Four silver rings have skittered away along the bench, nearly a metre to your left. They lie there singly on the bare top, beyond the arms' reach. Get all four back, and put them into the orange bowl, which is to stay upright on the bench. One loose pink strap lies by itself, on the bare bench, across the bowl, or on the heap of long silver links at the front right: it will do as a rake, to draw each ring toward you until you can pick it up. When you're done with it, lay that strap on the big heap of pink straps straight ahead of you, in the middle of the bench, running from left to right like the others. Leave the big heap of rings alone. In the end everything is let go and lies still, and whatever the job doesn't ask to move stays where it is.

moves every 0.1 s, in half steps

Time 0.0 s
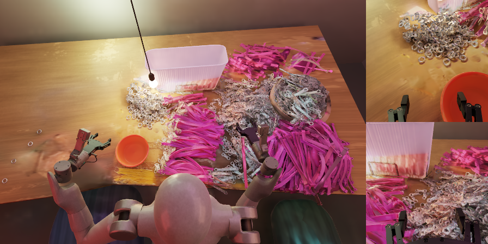C567 R580746353476526593597501525071e566774232 L393746331529556577593503463071e393750216

R494502504492492496464
R490504508484484491465
R485504515477474483475
R481508519471468477493
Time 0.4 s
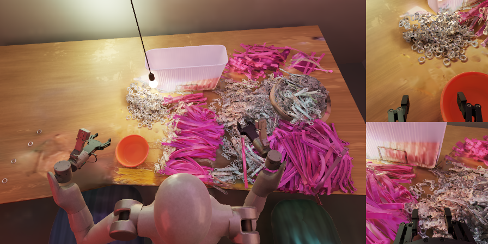C567 R577747354465541584592498539037e582768237 L393746331529556577593503463071e393750216

R483506519471466473500
R483508519473466471500
R485508517475464469500
R485508515478462467500e604382547
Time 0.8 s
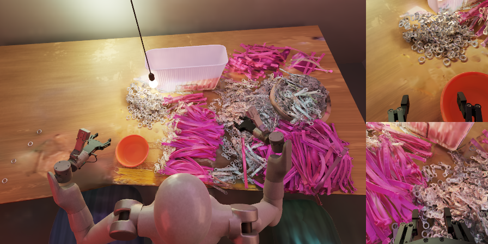C567 R572749357456563564577490563037e604752248 L393746331529556577593503463071e393750216

R489506512484462467500e586380540
R500510510488462465500
R496510506492460468500
R498506506496460468500
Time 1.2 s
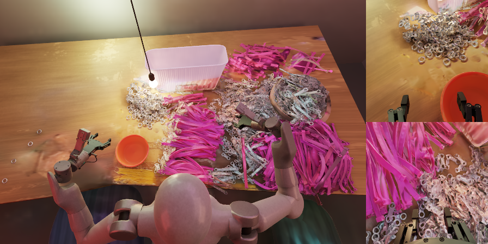C567 R570752358456577547555482582037e615734256 L393746331529556577593503463071e393750216

R498506502497458472500e518428535
R498504502499456474500e521418527
R508506498503458474500
R508504496503456476500
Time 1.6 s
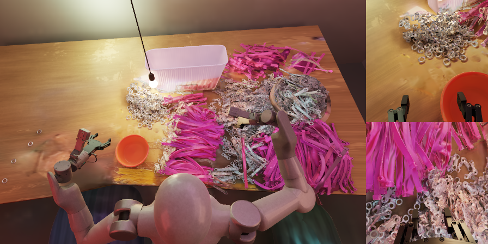C567 R568754358459586531517474595037e618719263 L393746331529556577593503463071e393750216

R508506492503454478500e507428516
R512504493505456480500
R514504491505456482500
R515504489503454482500
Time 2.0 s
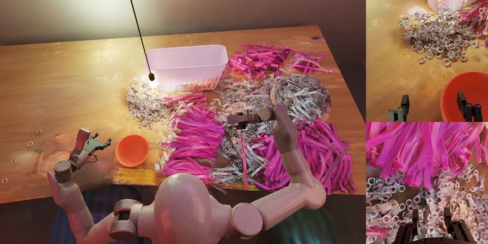C567 R569756355462590519479471594037e619706266 L393746331529556577593503463071e393750216

R517504487503452482500
R515502487503452482500
R517502487503452482500
R517502487503452482500
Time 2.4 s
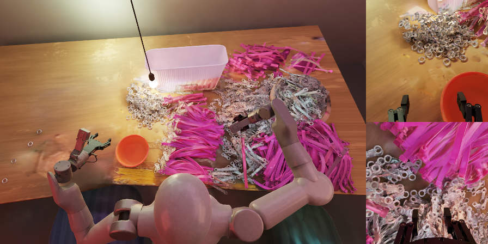C567 R572757352468594508444475579037e617695270 L393746331529556577593503463071e393750216

R519504487501454480500
R519504485503452480500
R517502485503452478500
R517504485503454478500e488468509
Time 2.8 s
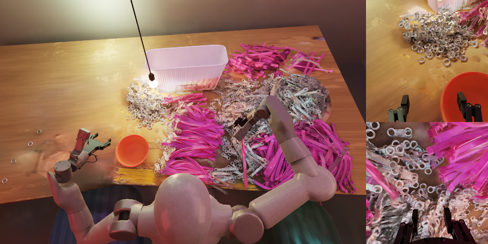C567 R576759348481598501417484554037e614687272 L393746331529556577593503463071e393750216

R515502485507452478500
R515504485509452478500
R511504485509454480500
R511502485511456483500e505484484
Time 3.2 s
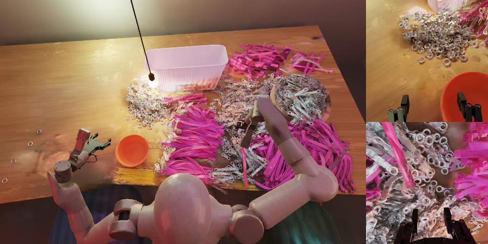C567 R579760346496600503402496521037e613685272 L393746331529556577593503463071e393750216

R507500488509468488500e505480484
R508500490504478492500
R504500496502490496500
hold
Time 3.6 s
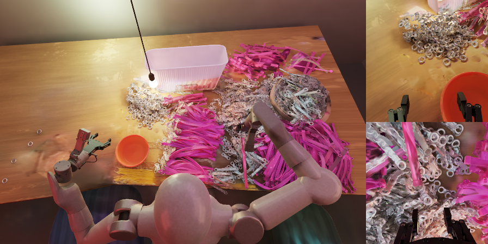C567 R580760344501600506400500508037e614683270 L393746331529556577593503463071e393750216

hold
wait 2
R506506494500496500500
R513514489500494500500
R519532479500488502500
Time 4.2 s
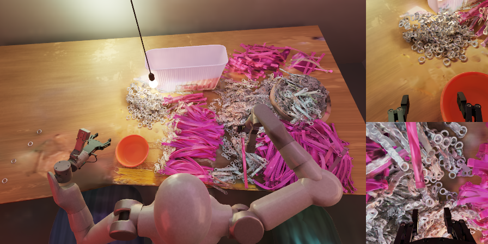C567 R582762343501600507400501504037e615684268 L393746331529556577593503463071e393750216

R525544473500484502500e517514473
R519550477498490500500e511510483
R515546485498494500500
R504536492
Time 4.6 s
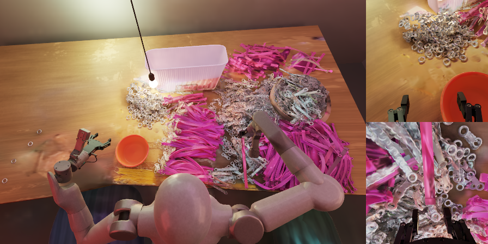C567 R586770340500600507400500497037e618688265 L393746331529556577593503463071e393750216

R500526494
R498514498
R500506498
hold
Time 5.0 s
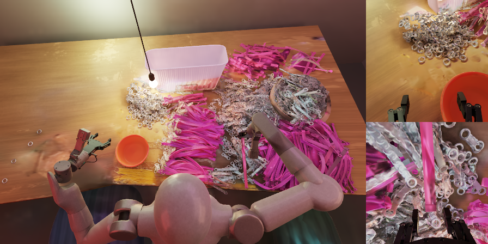C567 R586773339500600507400500497037e618689265 L393746331529556577593503463071e393750216

hold
R500506498
R500512498
R498516496
R498512496
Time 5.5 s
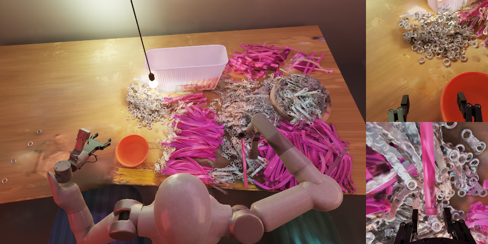C567 R586774339500600507400500497037e618690265 L393746331529556577593503463071e393750216

R500512498
R500514500
R500516498
R500514498
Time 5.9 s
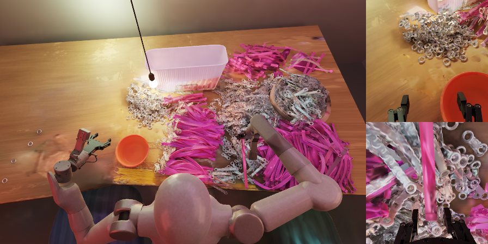C567 R585777339500600507400500497037e618690266 L393746331529556577593503463071e393750216

R500514500e496492504
R500516500e496492506
R504514500
R502510500
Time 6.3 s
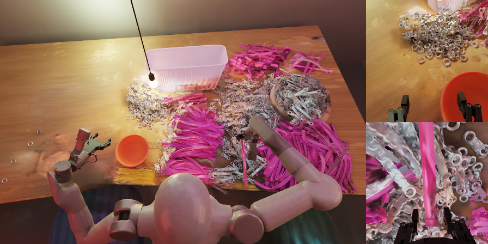C567 R585780339499600507400500497037e618690266 L393746331529556577593503463071e393750216

R502506500
hold
hold
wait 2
R500502498500500498464
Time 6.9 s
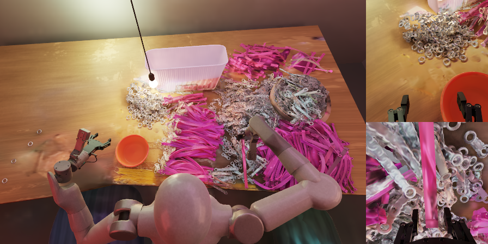C567 R586780339500600507400500497031e618690266 L393746331529556577593503463071e393750216

R500502498500500498464
R498500500500500500476
R500498500500500500484
R500498500500500500484
R500498500500500500484
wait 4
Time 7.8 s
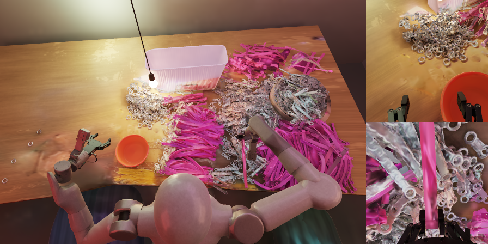C567 R585780339500600507400500497017e618689266 L393746331529556577593503463071e393750216

R496486498498498500490 L500500500500500500464
R492472498 L500500500500500500464
R482436497494496498490 L500500500500500500475
R472410491490494498490 L500500500500500500493e491482486
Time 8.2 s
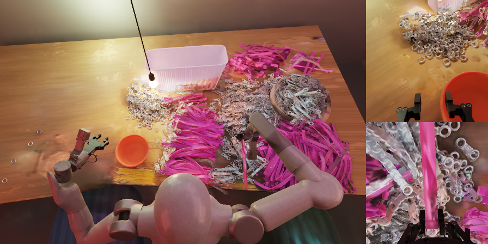C567 R582772336500600502400500495017e616685267 L393746331529556578593503463036e393750216

R466410502494500498490 Le489478483
R462424504496506498490 L498504498
R440448507496518496490
R419466510496530496490
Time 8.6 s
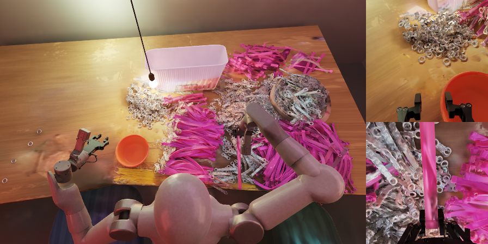C567 R571758337500600497400500505017e608674272 L393746331529556577593503463035e391747214

R397488513494538498490
R385500516492544500490 Le491482486
R381510516492546500490 L510502494500506500500e489476483
R381514518494548500490 L521508487496512502500
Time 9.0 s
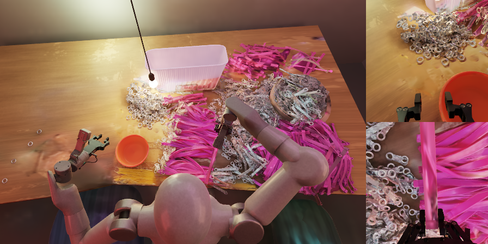C567 R547758339498600492408501538017e593667284 L394746330531557576592503460035e390745212

R377514518494548502490 L547510476494528502500
R377516520492546504490 L568510467494540504500
R377518520494546506490e432522549 L576514462492544504500
R377518518494546506490 L582514460492546504500e471440489
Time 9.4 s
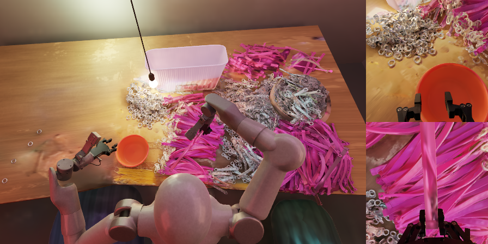C567 R522761343491599489427501569017e578669294 L408748323550561562576503436035e386738211

R385516514496542508490 L586516460492548504500e466434494
R393516515498538506490 L584520458492548506500
R413514512498532506490 L574514464492540502500
R425512510498526506490 L561510471494532502500e475450515
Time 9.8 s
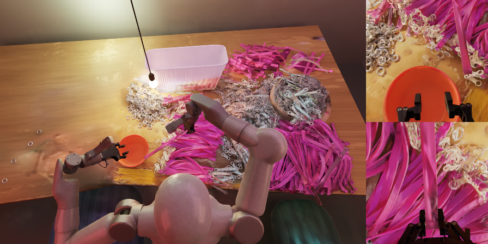C567 R502764346484598490448500585017e567672299 L423751315564565541553501415035e381729212

R451508510498520504490 L543506480496522502500e480450509
R466506504500512502490 L529506485496514500500
R484502503 L514500495500506498500
R494500502 L508498500
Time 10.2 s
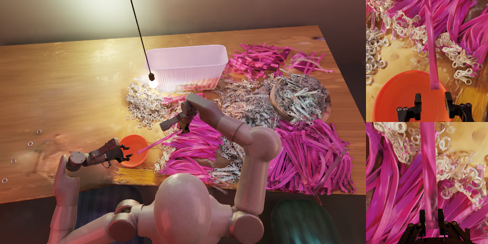C567 R496765347482598491455500589017e564674300 L427752313566567534546500411035e379724213

L506498500
L506498500
L506498500
L506498502
L504498502
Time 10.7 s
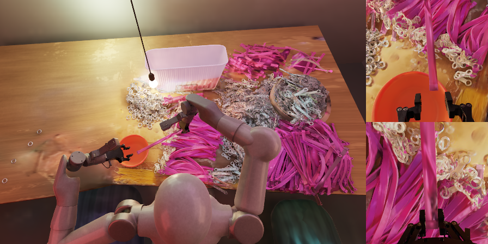C567 R496765347482598491455500589017e564674300 L428752313567566534546500411035e379723213

hold
hold
hold
L508510502
L514522505
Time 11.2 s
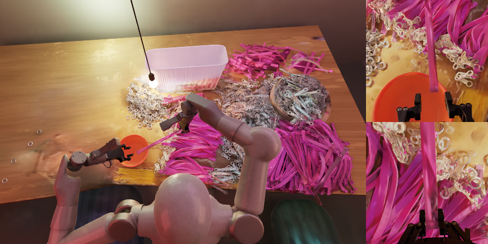C567 R496765347482598491455500589017e564674300 L429753313567566535546500411035e379723213

L528540507
L537554512e489478512
L534554508e489476512
L526550503
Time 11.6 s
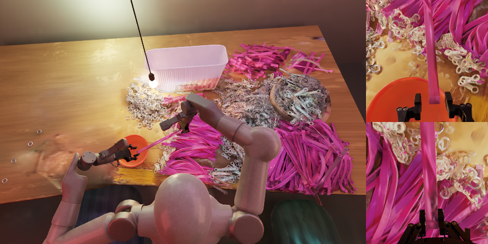C567 R496765347481598491455500589017e564674300 L435763316567566535546501411035e377720215

L516536503
L510524500
L502512500
L500504500
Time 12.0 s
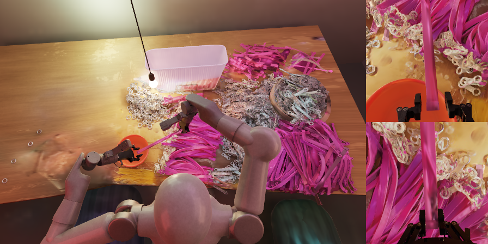C567 R496765347482598491455500589017e564674300 L437767316567566534545500411035e377719216

hold
hold
L498502502498498500465
L498502502498498500465
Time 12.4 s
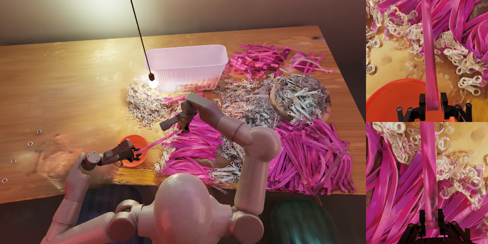C567 R496765347482598491455500589017e564674300 L437767316567566534546500411020e377719216

L498500500500500500477
L500500500500500500482
L500500500500500500482
L500500500500500500482
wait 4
R500498500500500500526
R500494500500500500526
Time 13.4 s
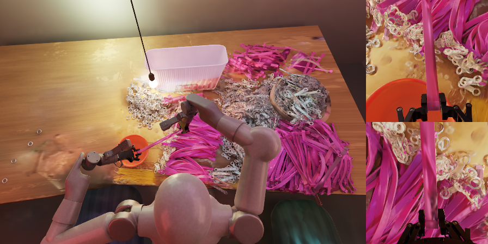C567 R496765347482598491455500589028e565674300 L437767316567566534546500411018e377719216

R508482500498504500523
R516470499498508502507
R544454502500518506500 L484500497500494500490
R566442501500526510500 L468500492500488502490
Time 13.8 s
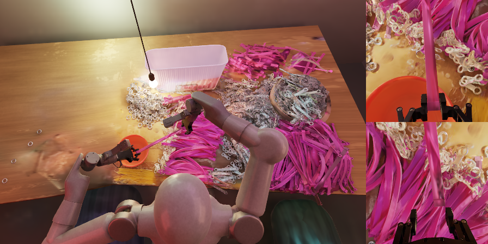C567 R502758347478597491463500593042e571671297 L435767316566566536548500412018e378721213

R594454505503540514500 L433500479502474500490
R612474501503548516500 L405500469502466500490
R626484498501550516500 L384502462502456500490
R626484500503550518500 L374502462502454502490
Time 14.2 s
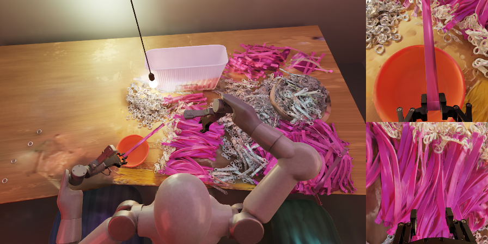C567 R525752348467594504497495600042e595671284 L415767310554566553569502427018e388727198

R626486498503552518500 L370502458500452502490
R626486498503552518500e609556403 L368502460500452502490
R626486500503552518500e597568401 L368504458502452502490
R622486500505552520500 L366504457502452502490
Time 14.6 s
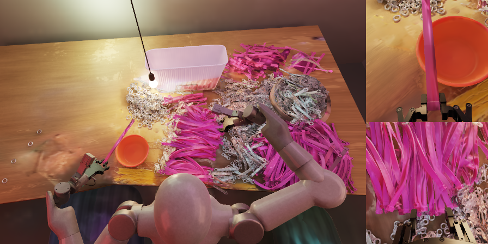C567 R552750349460589521535494593042e615680265 L388768302532566568589503455018e399729186

R620486500505550518500 L366502457500452502490e535502472
R618484500503550518500 L366502457500452502490
R600488501503542516500 L370502458500452502490
R582490500503534514500e521548443 L370500458502452502490
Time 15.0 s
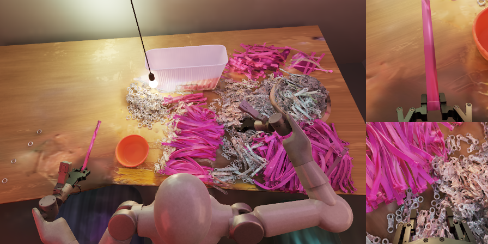C567 R572747350459584535562497579042e624690250 L364769294509567574599505484018e404731182

R554494499502522510500 L370498460502454502490
R534496500502514506500 L370500460502454502490
R514498501500506502500 L370498460502454502490
L372496462502454502490
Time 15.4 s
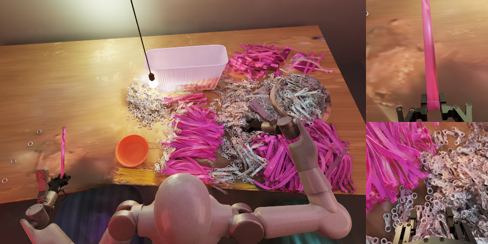C567 R581747349460582540571500571042e625694245 L336769285482567573598507518018e405734184

L372496462502454502490
L372496462502454502490
L372498462502454502490
L372496464500456502490
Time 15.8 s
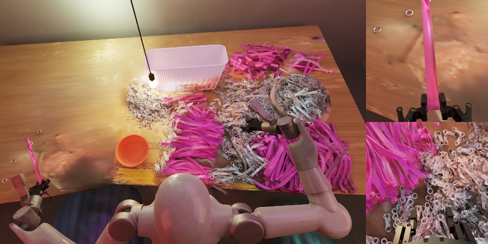C567 R580747350460582540571500571042e625694245 L306770275455566560584509553018e400739192

L374496464500456502490
L378496466500458504490e461518564
L401498473502466502490
L421496482502472500490
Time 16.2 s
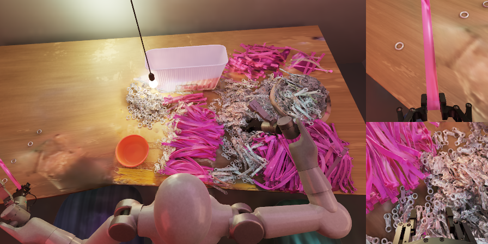C567 R580746350460582540570500571042e625694245 L283770268439566545566510574018e392741203

L447498487500480500490
L466498494500488500490
L484500497
L494498500
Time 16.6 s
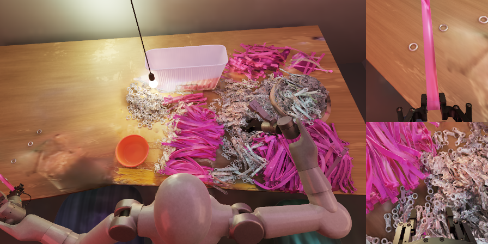C567 R580746350460582540570500571042e625694245 L277770267436566540560510579018e389741207

hold
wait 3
L496506492494496498490
L495514484488490493490
L491528474477482485490
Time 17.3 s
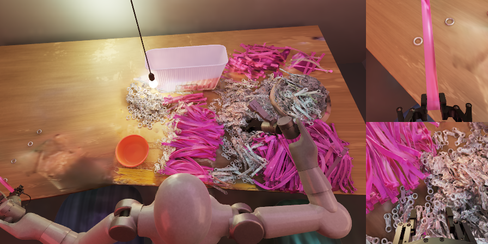C567 R580746350460582540570500571042e625694245 L276772263437571531556514582018e387739210

L488538465469476478490
L486540463467474476490
L486542461467474476490
L489550469473478481490
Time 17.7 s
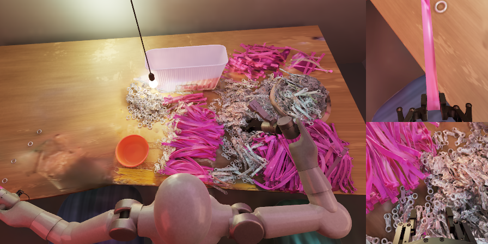C567 R580746350460582540570500571042e625694245 L274781255447585502543525587018e380732220

L491556472475482485490
L497560488488490491490
L498554500
L504548502e498498508
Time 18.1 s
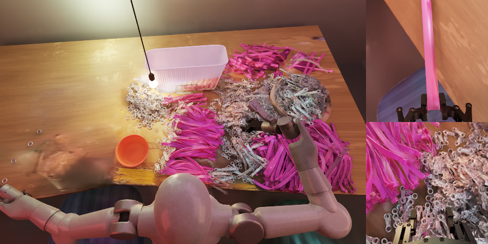C567 R580746350460582540570500571042e625694245 L273792253451587493539530587018e377729228

L504536500e496492506
L498514492
L500506496
hold
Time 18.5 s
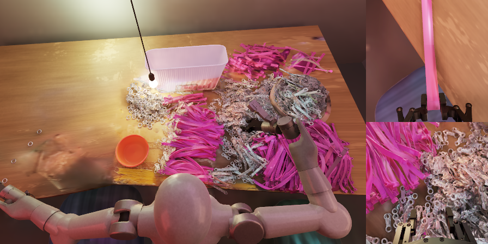C567 R580746350460582540570500571042e625694245 L273795252451587492539531587018e377728228

hold
hold
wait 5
L502506506498502498490
L504510510500504498490
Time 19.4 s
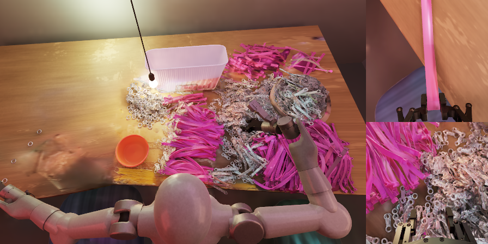C567 R580746350460582540570500571042e625694245 L273796253451587492540530586018e377728229

L507508522502508500490
L509506528500510500490
L510504539500514498490
L512502547502516498490
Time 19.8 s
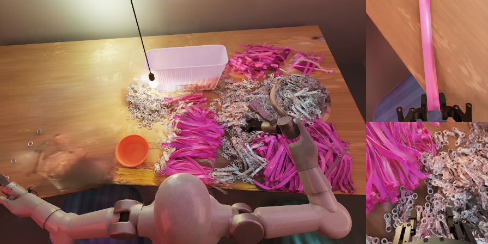C567 R580746350460582540570500571042e625694245 L274797260452587497547529583018e377728229

L510498551502516498490
L508498550500518500490e494482506
L508498548500518500490
L508500542498518500490
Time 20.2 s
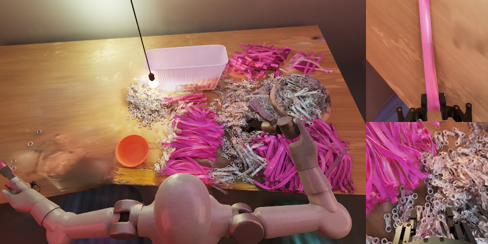C567 R580746350460582540570500571042e625694245 L276797269452588503556528578018e376725230

L510500549500516500490
L508498548502516500490
L510498551502518498490
L510498547500518498490
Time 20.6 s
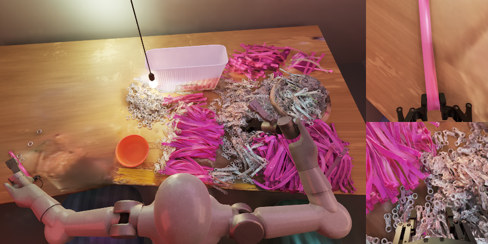C567 R580746350460582540570500571042e625694245 L279797281455588511567525570018e375723234

L510498547500516500490
L512498547500516500490
L514498547502518498490
L514498545502518498490
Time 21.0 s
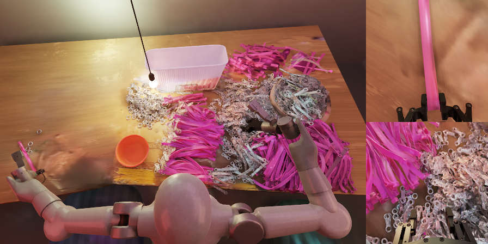C567 R580746350460582540570500571042e625694245 L282797290458589518576524561018e375722237

L514498541500518500490
L516498543500518498490
L520498541502520498490
L522498541502520498490
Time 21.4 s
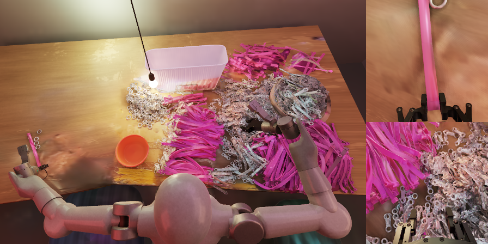C567 R580746350460582540570500571042e625694245 L285797299462589525584522550018e375722240

L524500533500520498490
L524498535502520498490
L527498529500520500490
L529500527500520500490
